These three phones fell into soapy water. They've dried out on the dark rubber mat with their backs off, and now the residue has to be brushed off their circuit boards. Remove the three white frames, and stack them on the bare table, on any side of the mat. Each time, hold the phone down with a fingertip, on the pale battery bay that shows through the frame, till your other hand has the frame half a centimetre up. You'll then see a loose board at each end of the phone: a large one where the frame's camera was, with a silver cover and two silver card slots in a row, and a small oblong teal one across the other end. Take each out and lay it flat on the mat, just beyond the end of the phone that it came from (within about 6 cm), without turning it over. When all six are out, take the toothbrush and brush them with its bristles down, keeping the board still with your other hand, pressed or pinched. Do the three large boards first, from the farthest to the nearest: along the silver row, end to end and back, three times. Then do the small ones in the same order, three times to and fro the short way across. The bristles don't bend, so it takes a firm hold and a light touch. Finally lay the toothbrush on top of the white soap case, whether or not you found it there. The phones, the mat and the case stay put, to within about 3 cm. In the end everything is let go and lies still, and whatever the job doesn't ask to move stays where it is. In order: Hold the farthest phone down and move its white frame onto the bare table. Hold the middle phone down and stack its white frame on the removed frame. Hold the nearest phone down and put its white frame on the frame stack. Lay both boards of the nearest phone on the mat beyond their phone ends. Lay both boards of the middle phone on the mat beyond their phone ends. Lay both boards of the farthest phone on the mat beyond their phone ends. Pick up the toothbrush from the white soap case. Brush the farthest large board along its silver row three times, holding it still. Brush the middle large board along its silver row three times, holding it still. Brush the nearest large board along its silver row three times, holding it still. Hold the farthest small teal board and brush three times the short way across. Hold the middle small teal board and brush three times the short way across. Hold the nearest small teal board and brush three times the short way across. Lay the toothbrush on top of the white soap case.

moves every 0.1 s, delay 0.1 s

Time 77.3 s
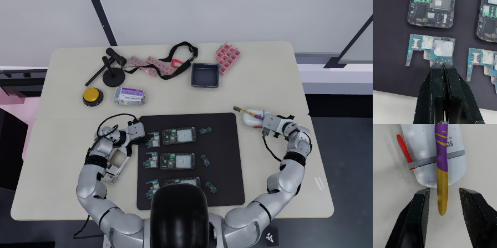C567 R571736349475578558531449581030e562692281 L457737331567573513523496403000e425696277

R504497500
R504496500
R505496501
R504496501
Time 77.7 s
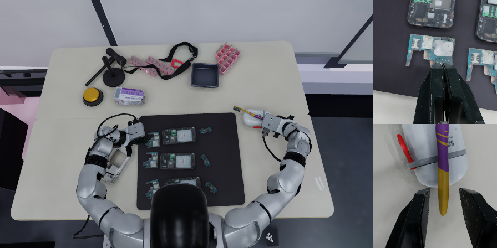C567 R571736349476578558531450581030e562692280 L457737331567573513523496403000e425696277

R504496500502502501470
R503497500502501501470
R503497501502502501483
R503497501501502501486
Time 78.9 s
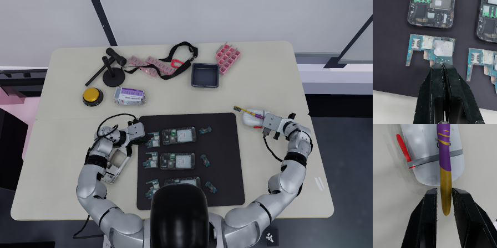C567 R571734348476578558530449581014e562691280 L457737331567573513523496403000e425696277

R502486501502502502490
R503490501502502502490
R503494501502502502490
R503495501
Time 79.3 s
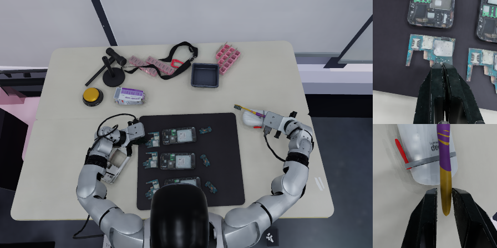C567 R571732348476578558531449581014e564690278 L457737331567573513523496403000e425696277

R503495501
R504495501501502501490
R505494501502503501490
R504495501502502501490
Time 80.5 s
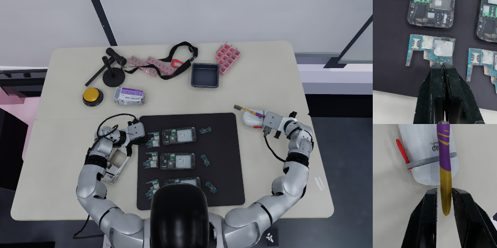C567 R571732348476578558531450581014e564690278 L457737331567573513523496403000e425696277

R503494502
R502495501
R502495501
R503495501
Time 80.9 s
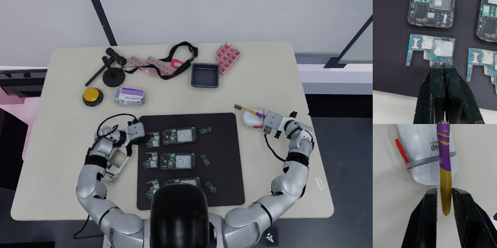C567 R571731348475578558531450581014e564690278 L457737331567573513523496403000e425696277

R505495501502503501490
R505495501502503501490
R504494501502502501490
R504494501
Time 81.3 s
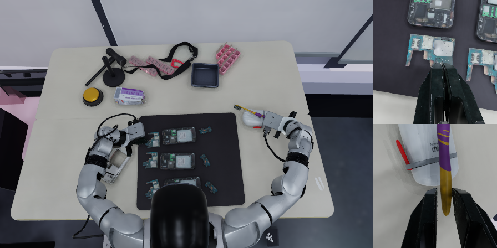C567 R571732348475578558531450581014e564690278 L457737331567573513523496403000e425696277

R505494501
R505494501
R505494501502502501490
R503495502
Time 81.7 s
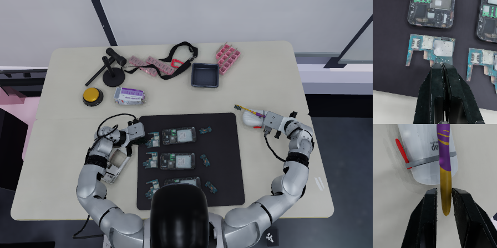C567 R571731348476578558531450581014e564690278 L457737331567573513523496403000e425696277

R503495502
R502495500502506501490
R500496499502510501490
R494496496503520502490
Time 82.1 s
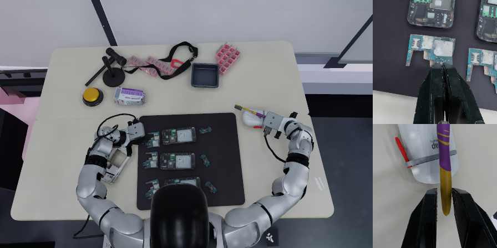C567 R571732348478578558533450580014e565690277 L457737331567573513523496403000e425696277

R491494496505529502490
R490494492506535502490
R489493492506537502490
R493494489505538501490
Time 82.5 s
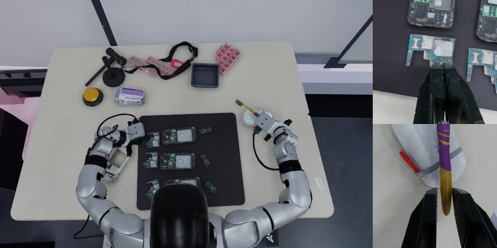C567 R568733346496576565556448564014e568692271 L457737331567573513523496403000e425696277

R494496488504539500490
R500495488503533499490
R504494490503527499490
R509497493503518499490
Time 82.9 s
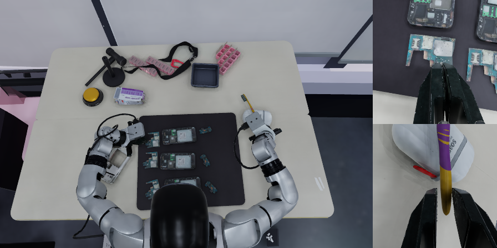C567 R564734343520574564577448537014e563699274 L457737331567573513523496403000e425696277

R508501497502510499490
R509502500502505498490
R508505500502503499490
R507504501502502499490
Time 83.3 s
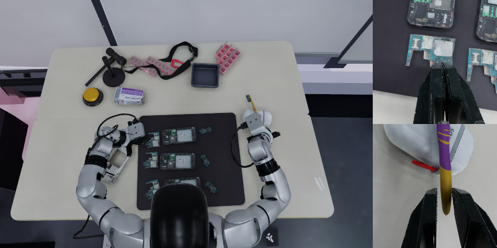C567 R565736342527574562580447529014e560703275 L457737331567573513523496403000e425696277

R506500501
R505499500501503500518
R505499500501502500518
R506498499501502500514
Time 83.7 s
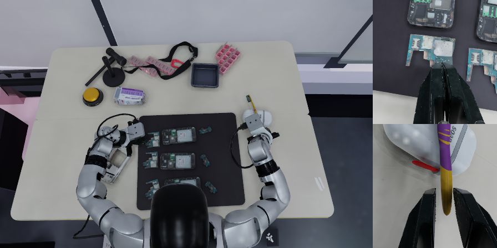C567 R565737342527573563580447528023e560704275 L457737331567573513523496403000e425696277

R507497500
R506496501
R505496501
R505496501
R506496501
R506496501
R506496501
R506496501
R504493500
R503490499
R499483498501502502500
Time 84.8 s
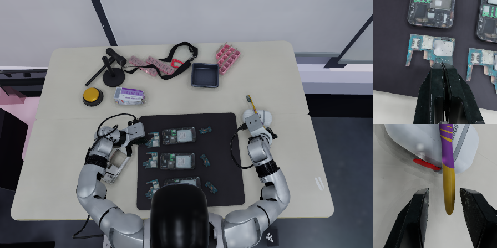C567 R565738342527574562580447529031e560704275 L457737331567573513523496403000e425696277

R497478498502502505500
R500481498503502516500
R504486500505501526500
R507490503506500536500e520479482
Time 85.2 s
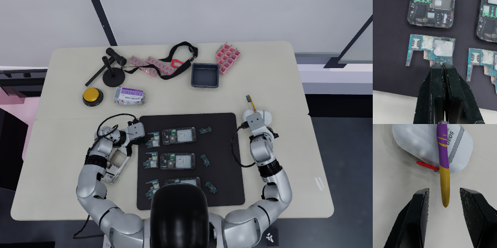C567 R564733341519576562585456528031e562702274 L457737331567573513523496403000e425696277

R507492505507499541500e518479483
R506492507508499544500
R506491508509499543500
R508491506508500534500
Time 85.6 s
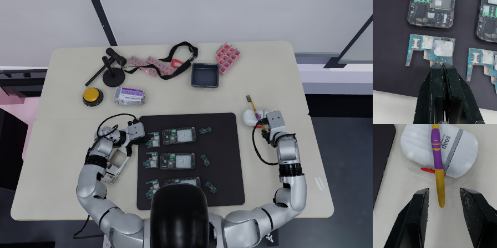C567 R567731341483575564596498529031e567696270 L457737331567573513523496403000e425696277

R509492504506501524500
R506494502503501513500
R506496501502501506500
R504497500
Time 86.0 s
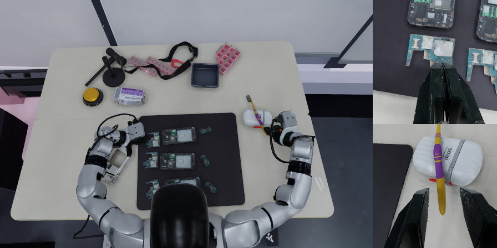C567 R568729343463564567593523529031e567694271 L457737331567573513523496403000e425696277

R504497501
R503497501
R503497501
R503497501
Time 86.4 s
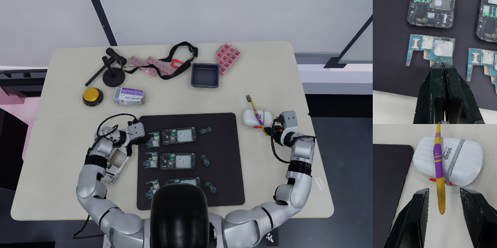C567 R568729343462564567592524529031e567694272 L457737331567573513523496403000e425696277

R503497501
R503497501
R503497501
R503497501
R502496501
R502496501
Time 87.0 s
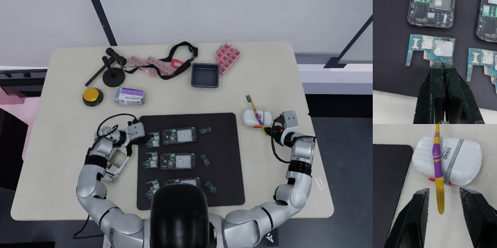C567 R569729343462564567593524529031e567694272 L457737331567573513523496403000e425696277

R502497501
R502497501
R502497501
R501497501
R501497500
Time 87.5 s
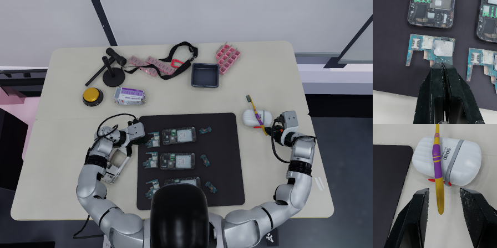C567 R569729343462564567593524529031e567694272 L457737331567573513523496403000e425696277

R501497500
R502498500
R503498500
R503498500
R502498500
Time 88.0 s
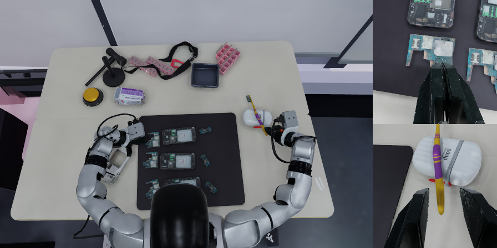C567 R569729343462564567593524529031e567694272 L457737331567573513523496403000e425696277

R501497500
R499500502
R498502503500499499500
R496509504500498499500
R494513504
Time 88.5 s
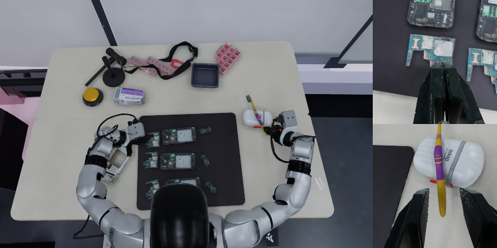C567 R568729344462563567592524530031e567694272 L457737331567573513523496403000e425696277

R494516503
R497514502
R500510500
R501506500
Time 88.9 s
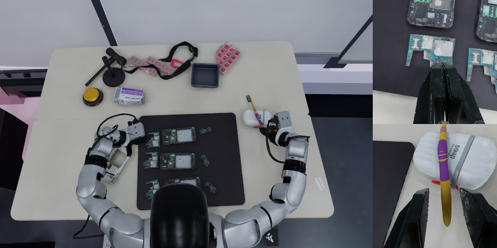C567 R565734345460563567592524532031e565697273 L457737331567573513523496403000e425696277

R502503500500500500469
R502502500500500500469
R501500500500500500482
R500500500500500500487
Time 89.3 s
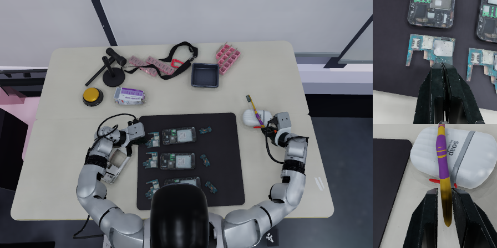C567 R565735345461563566592524532013e565697273 L457737331567573513523496403000e425696277

R500499500500500500487
R500499500500500500487
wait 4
R501498500
R501497500
R501492500501500499490
R501487500501500497490
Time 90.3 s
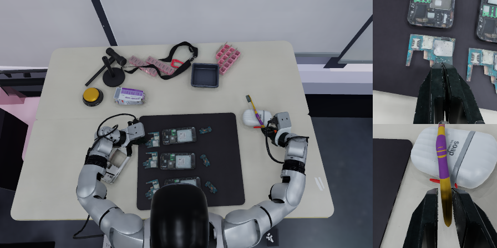C567 R565735344461564566592524532013e565697273 L457737331567573513523496403000e425696277

R503486500503501488490
R504488500505502480490
R502490500508502471490
R501490503511502464490
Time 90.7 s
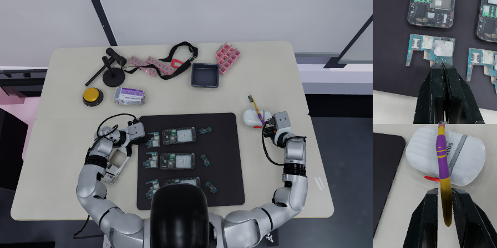C567 R567733343473568568595506531013e567697269 L457737331567573513523496403000e425696277

R501491503512503461490
R500490504512503459490
R502491503511503458490
R502493501509503457490
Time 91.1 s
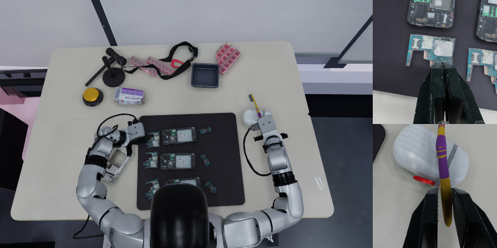C567 R565731344505563578588460527013e567702265 L457737331567573513523496403000e425696277

R503496499508504457490
R502497499508504458490
R502499500507503465490
R503501500506502472490
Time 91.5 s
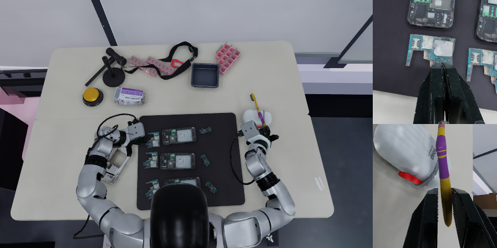C567 R564731344534544583560422518013e563707266 L457737331567573513523496403000e425696277

R504506499503502483490
R503509500502501492490
R501507501502500497490
R501505501
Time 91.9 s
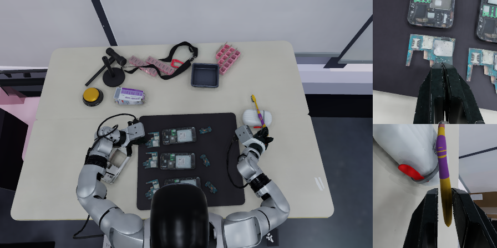C567 R564734343542535584545412514013e560710267 L457737331567573513523496403000e425696277

R501503500501500499519
R501501500501500499519
R501501499501500499515
hold
